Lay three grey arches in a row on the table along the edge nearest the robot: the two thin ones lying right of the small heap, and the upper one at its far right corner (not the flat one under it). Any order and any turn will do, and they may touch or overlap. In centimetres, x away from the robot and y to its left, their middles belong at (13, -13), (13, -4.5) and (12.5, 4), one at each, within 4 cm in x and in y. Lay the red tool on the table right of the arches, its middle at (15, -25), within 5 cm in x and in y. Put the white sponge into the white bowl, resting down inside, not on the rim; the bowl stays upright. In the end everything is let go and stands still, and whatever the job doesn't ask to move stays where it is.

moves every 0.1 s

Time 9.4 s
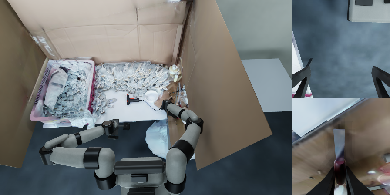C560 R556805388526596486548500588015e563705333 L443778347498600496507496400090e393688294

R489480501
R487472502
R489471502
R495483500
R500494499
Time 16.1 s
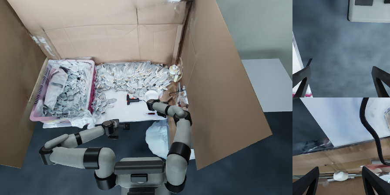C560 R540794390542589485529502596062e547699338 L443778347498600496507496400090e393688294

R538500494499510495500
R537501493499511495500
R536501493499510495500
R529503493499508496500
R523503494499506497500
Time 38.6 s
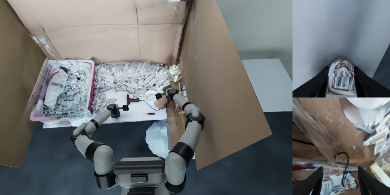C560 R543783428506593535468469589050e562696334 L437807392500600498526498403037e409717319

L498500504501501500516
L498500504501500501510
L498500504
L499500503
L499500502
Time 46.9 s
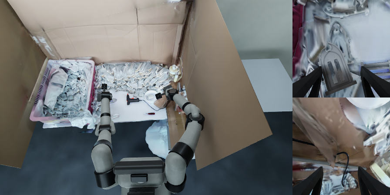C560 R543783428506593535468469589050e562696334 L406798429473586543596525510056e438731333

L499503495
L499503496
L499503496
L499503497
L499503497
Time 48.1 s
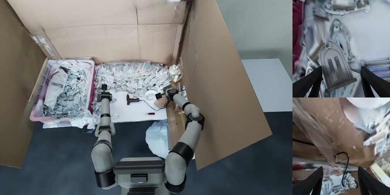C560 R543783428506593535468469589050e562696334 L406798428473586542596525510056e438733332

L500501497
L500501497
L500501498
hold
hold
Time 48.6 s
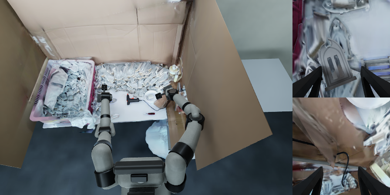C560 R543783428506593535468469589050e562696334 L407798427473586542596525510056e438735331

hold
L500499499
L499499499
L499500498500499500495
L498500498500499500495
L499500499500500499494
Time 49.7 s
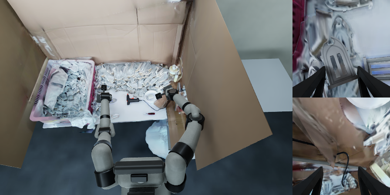C560 R543783428506593535468469589050e562696334 L406798426472586542596526511046e437735330

L501500501500500500495
L501500501500500500495
L501499501500501500495
L500499501501501500507
hold
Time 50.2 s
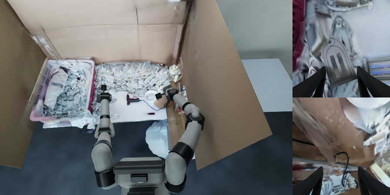C560 R543783428506593535468469589050e562696334 L406798426473586542596525511046e437736330

L501499501
L501497501
L502494503
L502493503
L506485502
L510476503
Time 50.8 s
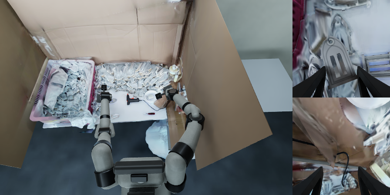C560 R543783428506593535468469589050e562696334 L407796426473587541596525511046e437736330

L512471504
L512472502
L506483501
L502495501
hold
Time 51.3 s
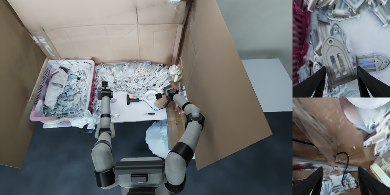C560 R543783428506593535468469589050e562696334 L411787427473587542596525511046e437736330

L500498501
L500498501
L500498501
hold
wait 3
L510499495501507497500
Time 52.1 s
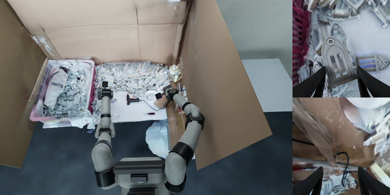C560 R543783428506593535468469589050e562696334 L412787427474586543597525509046e436737329

L521499490503514494500
L522503484504516493500
L516507481502515494500
L518508480502516493500
L521504482503517493500
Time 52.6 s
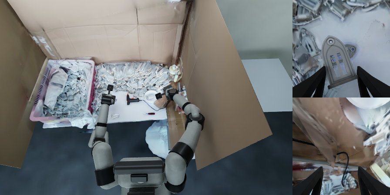C560 R543783428506593535468469589050e562696334 L424787422497585553598513485046e427746318

L519503482505517494500
L520507479504517494500
L520511474503516494500
L521512472503515494500
L517509477502511496500
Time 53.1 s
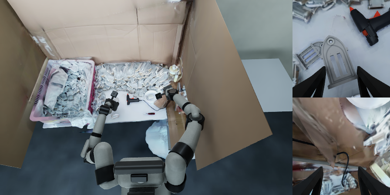C560 R543783428506593535468469589050e562696334 L437790411523579557590505457046e416751302

L515510476501510496500
L518509474503513495500
L517510475503512495500
L514514473501511496500
L516510473503512495500
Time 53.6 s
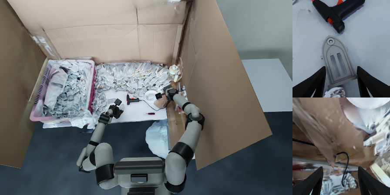C560 R543783428506593535468469589050e562696334 L447795399541573554580501439045e411754290

L515507477503511495500
L511515479501509496500e491498484
L510519482501508497500e493498487
L504520489501505499500
L501523494
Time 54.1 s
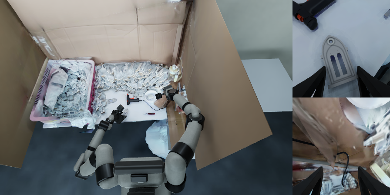C560 R543783428506593535468469589050e562696334 L453802392551569551571499430045e409754283

L497516498
L498506500
L500501501500500500514
L499501501500500500511
L499501500500500501506
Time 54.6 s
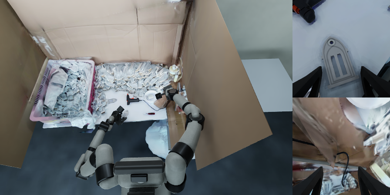C560 R543783428506593535468469589050e562696334 L452805392551569551571498430057e409754283

hold
hold
hold
L499488500
L499476500
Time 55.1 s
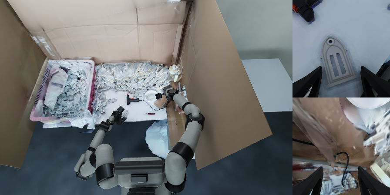C560 R543783428506593535468469589050e562696334 L453803391551570550571498430057e409754283

L501467501
L499467501
L500480500
L500493500
hold
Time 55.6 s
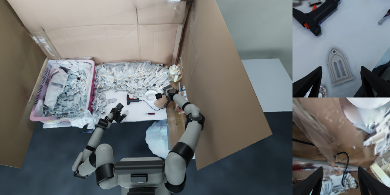C560 R543783428506593535468469589050e562696334 L453793392551569551571500430057e407752284

hold
hold
L491502510497502502531
L481504521495504506531
L473501531496505509518
L474498533498505509500
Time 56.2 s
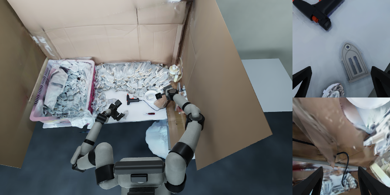C560 R543783428506593535468469589050e562696334 L445796399548577543567499426087e405746293

L477499530498505508500
L479500529497505507500
L481499531497505507500
L481498531498505507500
L483497530498505507500
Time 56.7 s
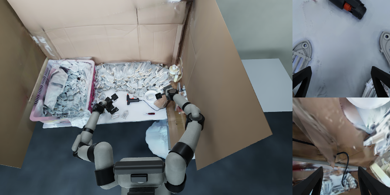C560 R543783428506593535468469589050e562696334 L432799411540586532561501421087e408736309

L486498526498505506500
L489498522498504505500
L493498518498504504500
L497498513499503503500
L500501511
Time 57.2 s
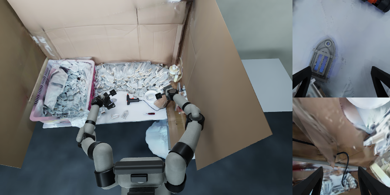C560 R543783428506593535468469589050e562696334 L426799419535590527558502418087e413731319

L501504509500502501500
L500505507499502501500
L500503507
L500499509501501501500
L501499507500502502500
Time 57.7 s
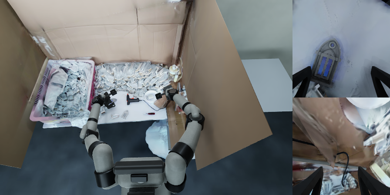C560 R543783428506593535468469589050e562696334 L425802422534591525556501417087e418729324

L501501506
L501501507
L501500506
L502499503
L502498502
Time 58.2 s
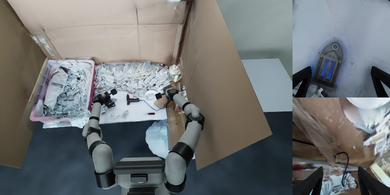C560 R543783428506593535468469589050e562696334 L425803423533591523555501417087e422728327

L501498502
L501498502
L501498502
L501498501
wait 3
L501505502
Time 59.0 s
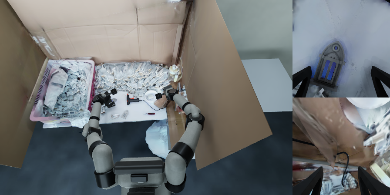C560 R543783428506593535468469589050e562696334 L425803424533591524555502416087e422728327

L502510505
L504511504
L509507504
L506502504
L500500500500500500500
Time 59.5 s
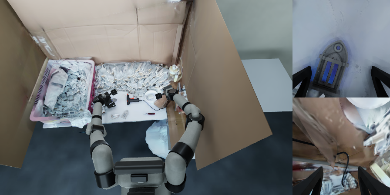C560 R543783428506593535468469589050e562696334 L425806424533591523555501416088e427726330

L500500500
L498499502
L496500501
hold
Le496504497
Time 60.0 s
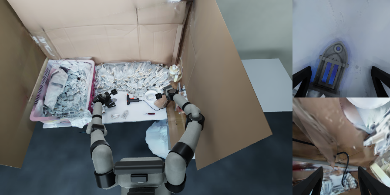C560 R543783428506593535468469589050e562696334 L425806425533592523555501416088e428726331

Le496504497
hold
L499502499
hold
hold
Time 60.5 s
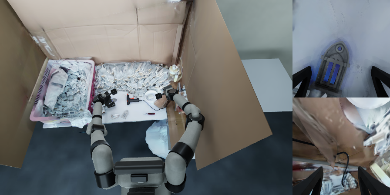C560 R543783428506593535468469589050e562696334 L424806425533592523554502416088e428726331

hold
hold
hold
hold
hold
L500500500501500500495e496502497
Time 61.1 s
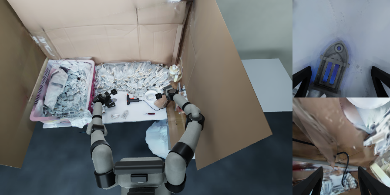C560 R543783428506593535468469589050e562696334 L424806425533592523554501416088e428726331

L500500500501500500495e496502497
L500500500500500500491
L498499500500499500491
L499500500500500500491
L499499501501500500491
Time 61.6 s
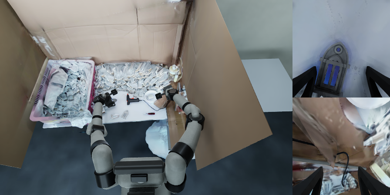C560 R543783428506593535468469589050e562696334 L425806425534591523555500416070e428727330

L500500501501500501491
L500499500500500500491
L502499500500500499491
L502500500500500499491
L501500500500500500491
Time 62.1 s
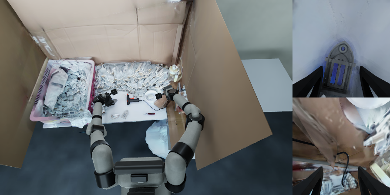C560 R543783428506593535468469589050e562696334 L425806425533591523555501416053e427727330

L500500500500500500491
L500500500500500500491
L501500500500500500491
L500500500500500500491
L500500500500500500491
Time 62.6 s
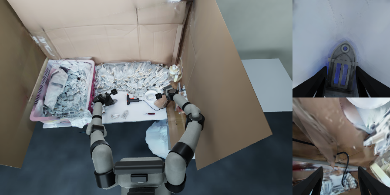C560 R543783428506593535468469589050e562696334 L425806425533591523555501416042e427727330

L500500500500500500495
L500500500500500500495
L503490498500500500495
L505479497500500500506
L503473498
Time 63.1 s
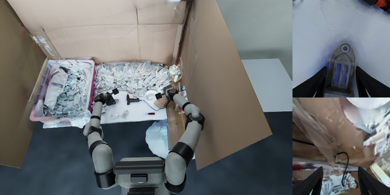C560 R543783428506593535468469589050e562696334 L428801424534591523554500416042e423727327

L499473498
L498485498
L499496499
L500501498
L500501498
L500501498
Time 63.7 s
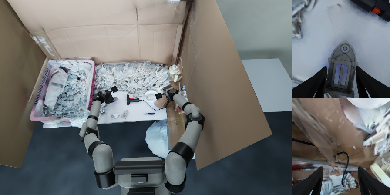C560 R543783428506593535468469589050e562696334 L427795424533591524555502416042e418726325

hold
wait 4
L512501492
L525502483
L519503487
L515505487
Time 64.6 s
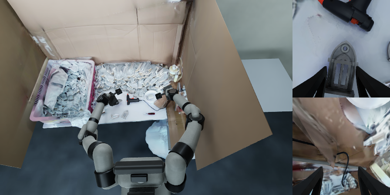C560 R543783428506593535468469589050e562696334 L437796419534591523554501416042e415729321

L518503484
L527501482
L529504480
L528503480
L526503481
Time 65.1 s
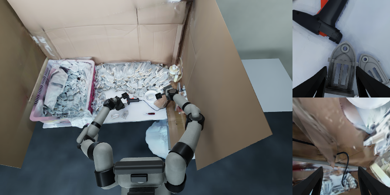C560 R543783428506593535468469589050e562696334 L449796410534591523555501416042e413733316

L527503482501500501500
L529503481
L529503481
L529502482
L530502482500501500500
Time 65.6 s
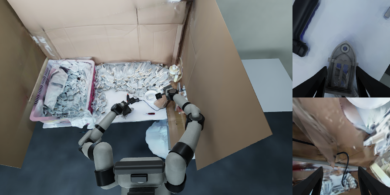C560 R543783428506593535468469589050e562696334 L464798399532592523554502416042e414738313

L532501483
L527507486
L522513489
L512518493
L504517500
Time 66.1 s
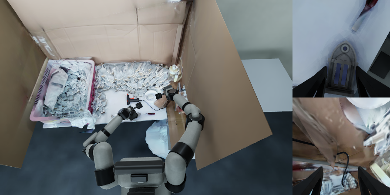C560 R543783428506593535468469589050e562696334 L476804392534592521553500415042e418744311

L498510505
L498505505
L500501505502500500514
L499501505502500500511
L498500505502499501506
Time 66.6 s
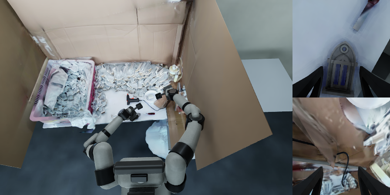C560 R543783428506593535468469589050e562696334 L476806392534591521553500415053e419745311

L498500504
L498500504
L498500504
L498487503
L498474502
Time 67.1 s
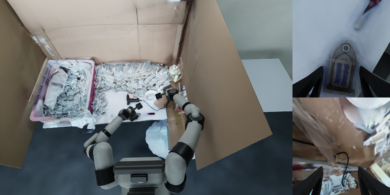C560 R543783428506593535468469589050e562696334 L475806393533592522554501416053e419745311

L501461502
L501456502
L500460501
L499463501
L500478500
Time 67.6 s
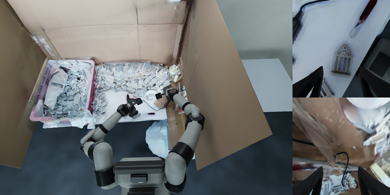C560 R543783428506593535468469589050e562696334 L476786394533591524554502416053e415738314

L500491501e496491503
Le497495501
L498498501
hold
hold
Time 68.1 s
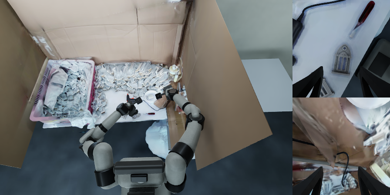C560 R543783428506593535468469589050e562696334 L476785393534591523554501416053e415736315

hold
hold
hold
hold
hold
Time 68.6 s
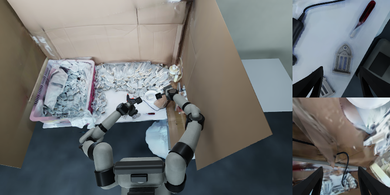C560 R543783428506593535468469589050e562696334 L476785393533591523554502416053e415736315

hold
hold
hold
hold
hold
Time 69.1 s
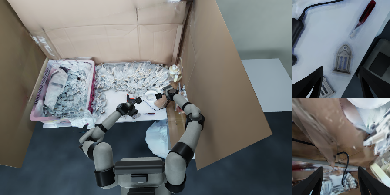C560 R543783428506593535468469589050e562696334 L476785393533591523554502416053e415736315

hold
hold
hold
hold
